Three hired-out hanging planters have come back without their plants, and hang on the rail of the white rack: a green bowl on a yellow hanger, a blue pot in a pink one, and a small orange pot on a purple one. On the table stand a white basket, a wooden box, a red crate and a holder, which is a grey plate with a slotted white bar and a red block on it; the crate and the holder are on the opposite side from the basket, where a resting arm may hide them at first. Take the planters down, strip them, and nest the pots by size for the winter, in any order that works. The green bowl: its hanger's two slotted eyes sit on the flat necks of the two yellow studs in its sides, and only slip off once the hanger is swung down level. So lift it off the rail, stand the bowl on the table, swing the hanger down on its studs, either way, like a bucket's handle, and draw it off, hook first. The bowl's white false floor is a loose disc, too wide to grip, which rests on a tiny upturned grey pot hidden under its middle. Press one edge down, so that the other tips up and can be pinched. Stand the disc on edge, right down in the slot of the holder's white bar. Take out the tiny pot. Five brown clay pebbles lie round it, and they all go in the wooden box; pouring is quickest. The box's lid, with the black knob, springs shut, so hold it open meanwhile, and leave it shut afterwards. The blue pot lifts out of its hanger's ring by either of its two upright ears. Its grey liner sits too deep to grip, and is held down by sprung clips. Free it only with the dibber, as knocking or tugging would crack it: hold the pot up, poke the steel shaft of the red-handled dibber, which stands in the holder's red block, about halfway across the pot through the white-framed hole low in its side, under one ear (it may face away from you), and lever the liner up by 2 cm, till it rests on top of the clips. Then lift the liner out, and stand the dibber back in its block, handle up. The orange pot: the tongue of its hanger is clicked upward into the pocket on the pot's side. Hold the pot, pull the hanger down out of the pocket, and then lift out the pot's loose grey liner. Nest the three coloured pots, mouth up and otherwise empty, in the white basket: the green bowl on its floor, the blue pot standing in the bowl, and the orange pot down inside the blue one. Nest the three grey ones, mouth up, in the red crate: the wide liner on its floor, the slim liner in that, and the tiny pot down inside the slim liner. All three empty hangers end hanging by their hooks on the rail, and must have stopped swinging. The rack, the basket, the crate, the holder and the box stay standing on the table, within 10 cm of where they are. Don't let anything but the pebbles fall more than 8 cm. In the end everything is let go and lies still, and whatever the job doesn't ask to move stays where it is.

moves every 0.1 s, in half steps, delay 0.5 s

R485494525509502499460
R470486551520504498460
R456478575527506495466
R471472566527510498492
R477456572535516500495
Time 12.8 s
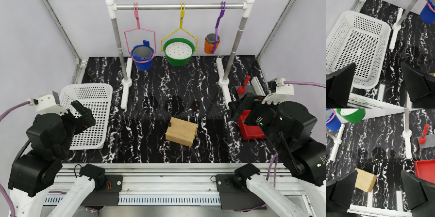C559 R564631336484530594597524509085 L423638330482533593595480525086

R478444573540516502500
R467440582547516500500
R477448567538514501500
R475448568538514501500
R477438567540512502500
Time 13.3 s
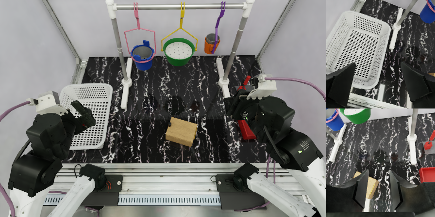C559 R556633344484526595597520511040 L423638330482533593595480525086

R468434575546512503500
R477442555539510503500
R474446557539510503500
R472444558539510503500
R468430568546510503500
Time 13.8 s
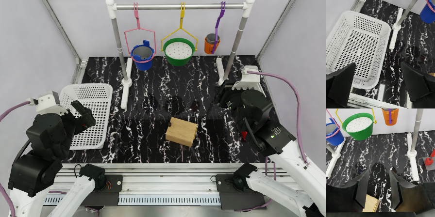C559 R549631357488511599598515510040 L423638330482533593595480525086

R476442549537510504500
R476444549539510503500
R476436549541510503500
R468434563544510504500
R476444547534508503500
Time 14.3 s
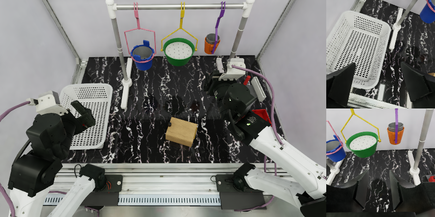C559 R541628371491495599599511509040 L423638330482533593595480525086

R478428545540508504500
R480404544546508507500
R470398560552508509500
R479422543541508506500
R479428543540508504500
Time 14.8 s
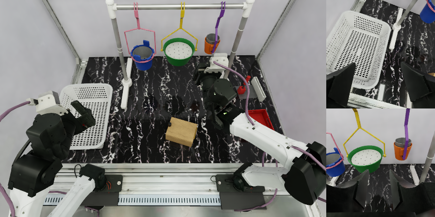C559 R533630384493483598600504508040 L423638330482533593595480525086

R479420543541506503500
R472412554547506505500
R479430543538504501500
R485440534533504501500
R491438524531504501500
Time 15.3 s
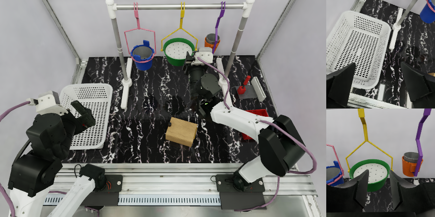C559 R526626395496467594600502505040 L423638330482533593595480525086

R490432522532504502500
R492444521526504501500
R494456517523504500500
R496458514521502499500
R497458511519502500500
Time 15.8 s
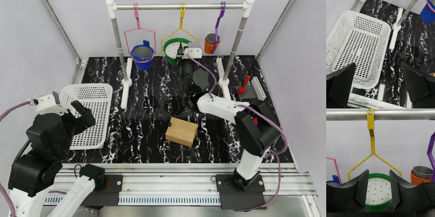C559 R519620405498452588600502503040 L423638330482533593595480525086

R499458510516502500500
R499458510516502500500
R497462511516502500500
R500468507514502501500
R502472503512502500500
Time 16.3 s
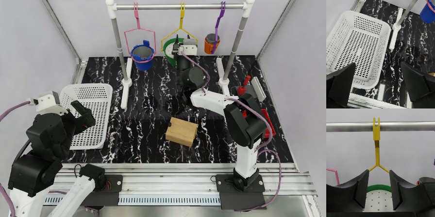C559 R516618410499445583600501502040 L423638330482533593595480525086

R506472499509502499500
R507466496510500501500
R507466496510500501500
R507466496510500501500
R507470496508500502500
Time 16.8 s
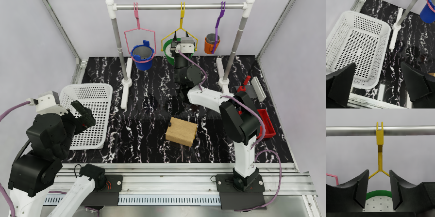C559 R515617412499442581600501501040 L423638330482533593595480525086

R505482497
R503492498
R502496499
R502496499
hold
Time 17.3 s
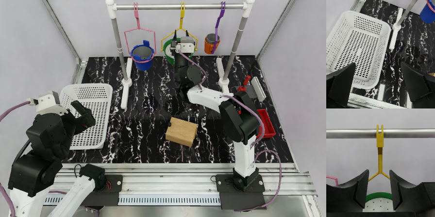C559 R515614412500439579600501501040 L423638330482533593595480525086

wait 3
R502496520
R505496539
R503500540
R496522551495500496500
R485544553489498493500
R478542553489496493500
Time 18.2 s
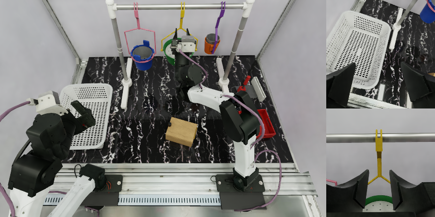C559 R516612412500438579600501501040 L423638330482533593595480525086

R481540542490496494500
R485532537491496496500
R484532532491496496500
R485532534491496496500
R486534536491496496500
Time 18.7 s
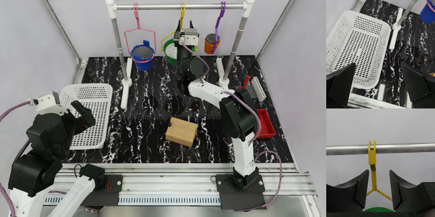C559 R518608418502435576600502499040 L423638330482533593595480525086

R485536537491496496500
R485536537489496497500
R485536530489496497500
R485536523490496499500
R487536517492496498500
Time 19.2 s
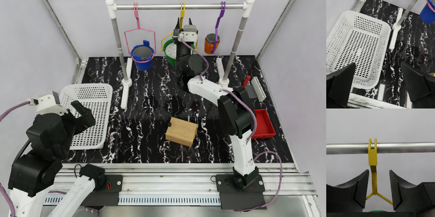C559 R518608422502435576600502499040 L423638330482533593595480525086

R487534517492498498500
R487534517492498498500
R487534517492498498500
R489532516492498498500
R492522510495498499500
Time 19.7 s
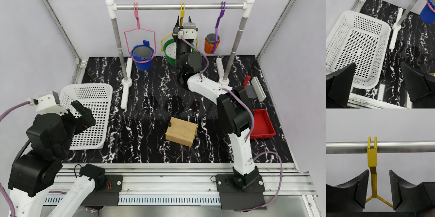C559 R518608424501436576600502500040 L423638330482533593595480525086

R497508502
hold
R501496497
R501496497
R501496497
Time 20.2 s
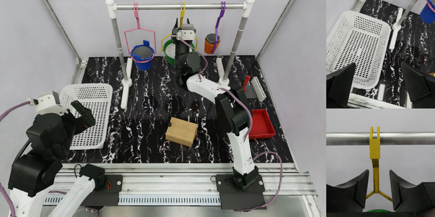C559 R516613426500438579600500500040 L423638330482533593595480525086

R501496497
R501496497
R501496497
R501496497
R501496497
R501496497
R501496497
R501496497
R501496497
R501496497
R501496497
R501496497
R501496497500500500480
R501494497500500500480
R501494497500500500477
R501494497500500500490
R502494499500500500491
R502494499
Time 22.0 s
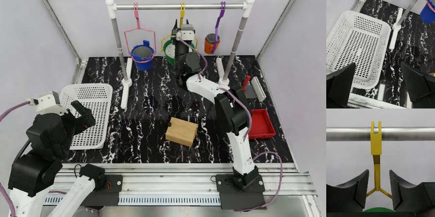C559 R516613426500439579600501501034 L423638330482533593595480525086

R502494499500500500495
R501492497
R501492497500500500490
R502492499500500500490
R502480496500500500491
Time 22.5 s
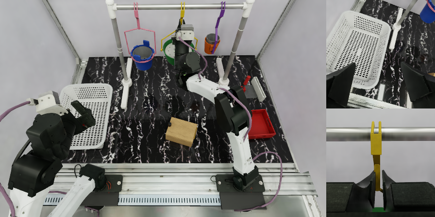C559 R516613426500439579600501501010 L423638330482533593595480525086

R502466492
R500454488
R502444485
R505436476
R507428468508500505491
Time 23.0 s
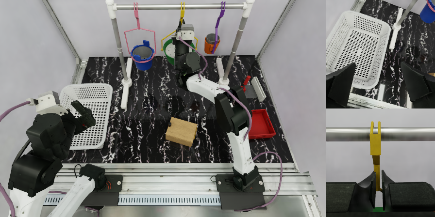C559 R516613426500439579600501501009 L423638330482533593595480525086

R507428461509500507491
R508430458511502507491
R508438458511502507491
R510450462510502506491
R511464468508502505491
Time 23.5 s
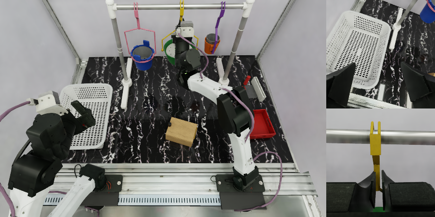C559 R516611427498443582600497501009 L423638330482533593595480525086

R511472475506504506491
R508474479506504506491
R508476482506504506491
R508474482508502505491
R510474482508502505491
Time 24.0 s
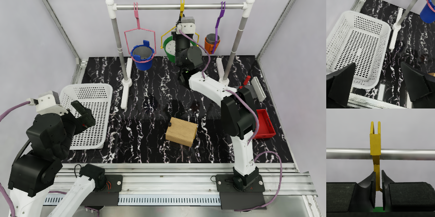C559 R516605422497441581600498502009 L423638330482533593595480525086

R510474482508502505491
R509476483508502505491
R507478484508502505491
R505482488506502503491
R503492494
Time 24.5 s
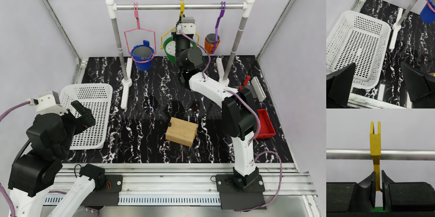C559 R516605422498441581600499502009 L423638330482533593595480525086

hold
hold
R499504503
R499504503
R499504503
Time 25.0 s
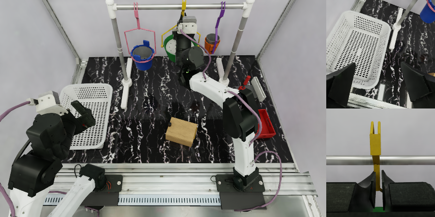C559 R517601420500439579600500500009 L423638330482533593595480525086

R499504503
R499504503
R499504503
R499504503
R499504503
R499504503
R499504503
R499504503
R499504503
R499504503
R498504480
R498504457
R503522442494500501491
R508524430493502504491
R514532438491504508491
R520548451487506510491
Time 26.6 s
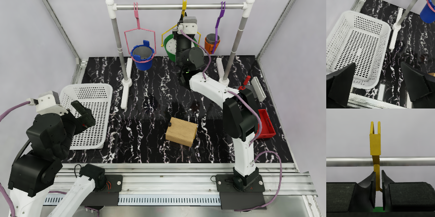C559 R517602419500438579600500500009 L423638330482533593595480525086

R522566466482506508491
R517552481486506508491
R515554482485504509491
R514554480485504509491
R515572477480504509491
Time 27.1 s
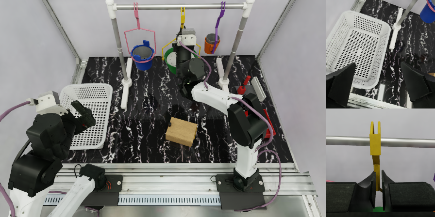C559 R517612410498447585600497500009 L423638330482533593595480525086

R510552482485502509491
R510556485483502510491
R511564487480502509491
R513580483475504508491
R507564489480502505491
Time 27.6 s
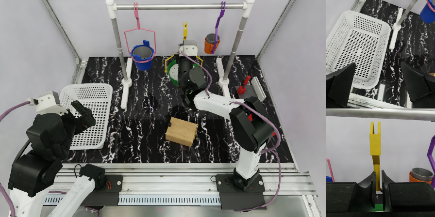C559 R520626406501458591600497497009 L423638330482533593595480525086

R508570490478502506491
R509576492476502507491
R514588489472504507491
R515598491471504506491
R517598493471504506491
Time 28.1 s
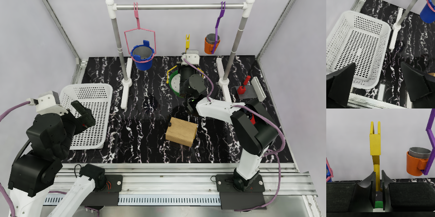C559 R523639403504470595600498495009 L423638330482533593595480525086

R515586494475504505491
R511574496482504506491
R508564498487504505491
R509558499490506506491
R508554502491506505491
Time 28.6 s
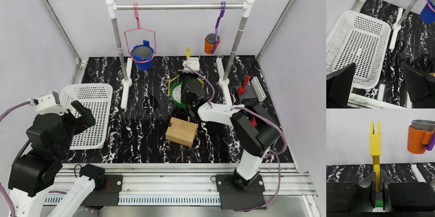C559 R525654401504485599600498496009 L423638330482533593595480525086

R508554505492506502491
R506556506494506501491
R505558509496506500491
R505554509497506502491
R506550506497506502491
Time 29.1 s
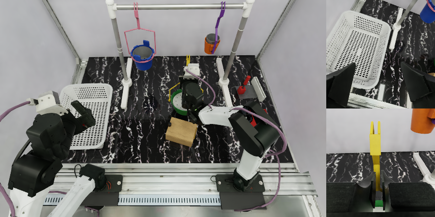C559 R526662399503492600600500497009 L423638330482533593595480525086

R506544506499506503491
R506536506499506503491
R506534506499506503491
R506530506498506501491
R506526506499506503491
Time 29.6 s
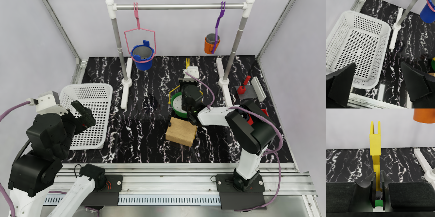C559 R526667399503494600600499497009 L423638330482533593595480525086

R506528506497506502491
R506530506497506502491
R506526506
R505516504
R504504502
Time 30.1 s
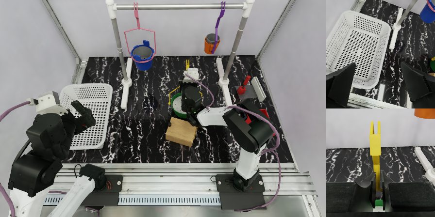C559 R526668399503493600600499497009 L423638330482533593595480525086

hold
R501506502
R501506502
R500504500
R500504500
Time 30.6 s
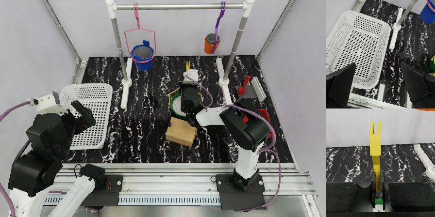C559 R526671400506494600600500494009 L423638330482533593595480525086

R500504500
R500504500
hold
R500504500
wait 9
R499514517486498499506
R501526532470498501500
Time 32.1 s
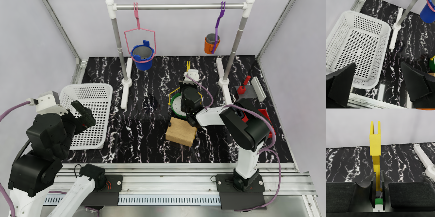C559 R527672400506495600600501494009 L423638330482533593595480525086

R500538547457498502500
R499546549450498502500
R498556543446498504500
R496568537444496503500
R496576528442496504500
R496580521441496502500
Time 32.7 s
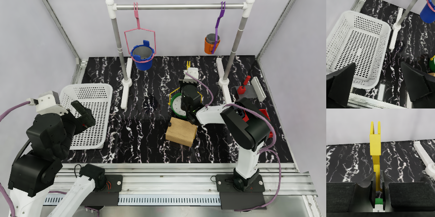C559 R528674404508504600600500492010 L423638330482533593595480525086

R496582514439496503500
R497582506439496503500
R496584498439496503500
R498582492439498503500
R498582485439498503500
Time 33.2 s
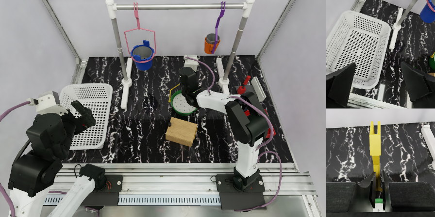C559 R528683413507533594600500493010 L423638330482533593595480525086

R498580480441498502500
R500562477454498501500
R500542472469498502500
R500524472481498500500
R498512480488500500500
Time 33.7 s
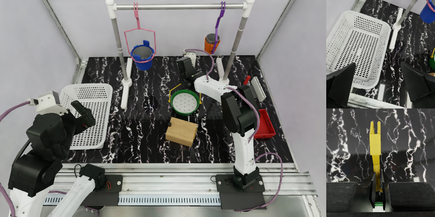C559 R527695417505562578600500494010 L423638330482533593595480525086

R497508488493500500500
R498504504
R499502517
R497500527
R501496530
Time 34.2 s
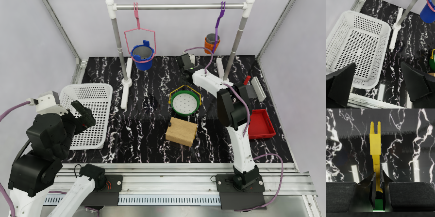C559 R528702415504575566600500494010 L423638330482533593595480525086

R506494529
R505494520
R504494519
R502492520
R501492525
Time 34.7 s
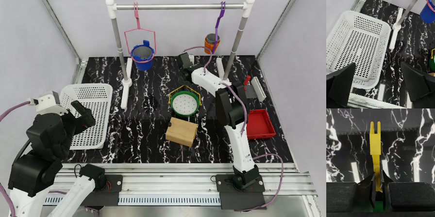C559 R527704417504577563600500494010 L423638330482533593595480525086

R504492526
R504494519
R504494511
R502492508
R502492508
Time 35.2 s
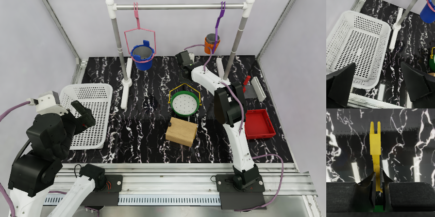C559 R527704420504577563600500493010 L423638330482533593595480525086

R501490509
R501490509
R501490509
R501494506
R501496506
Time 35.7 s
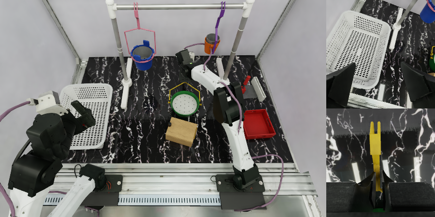C559 R528704421505578563600500493010 L423638330482533593595480525086

R500496504
R500496504
hold
hold
hold
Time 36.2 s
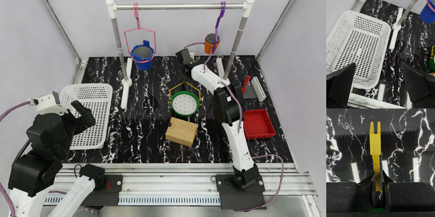C559 R528703422504577564600499494010 L423638330482533593595480525086

hold
hold
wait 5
R501474513518500499490
R502446527534500498490
R504422537547502498491
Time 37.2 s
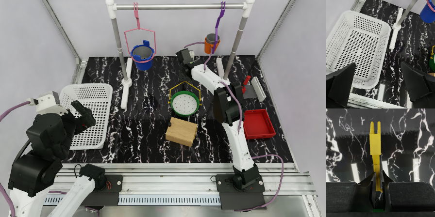C559 R528703422504577564600500494010 L423638330482533593595480525086

R505386544558502496491
R481348562569498499491
R479358552558498500491
R462362553556496500491
R439376546551490495491
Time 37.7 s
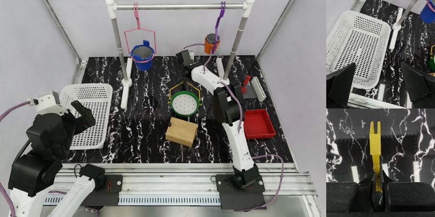C559 R529706424505573568600498494009 L423638330482533593595480525086

R416372547554486493491
R420356526559488493491
R438360502560492492491
R476374456557498487491
R506358424557504487491
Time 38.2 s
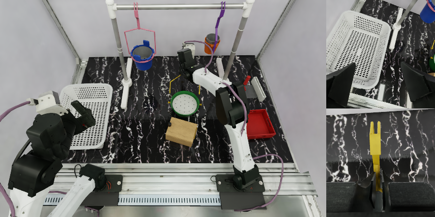C559 R526691434505550586600499495009 L423638330482533593595480525086

R514352438551506495491
R508346467547506505491
R510340457550504505491
R520360428548506499491
R524358400553506494491
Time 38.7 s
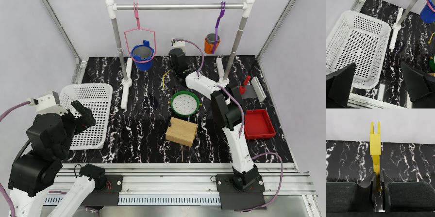C559 R516679433500526596599490503009 L423638330482533593595480525086

R510366419546504499491
R512344418554504501491
R518344417556504500491
R526350403556504497491
R517376423545502497491
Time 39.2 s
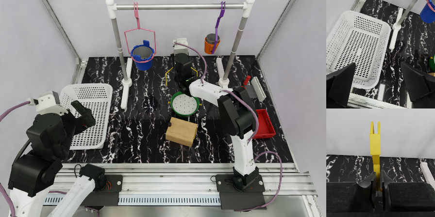C559 R520660424503503600599487497009 L423638330482533593595480525086

R509368437546500503491
R505366450547496505491
R493364469548492506491
R484354484550486510491
R467340515551478516491
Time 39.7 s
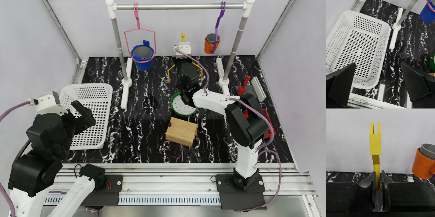C559 R522638412504474597599486492009 L423638330482533593595480525086

R453350542550472517491
R456418543532476507491
R463476531512480497491
R469510511500484493491
R472506500500486493491
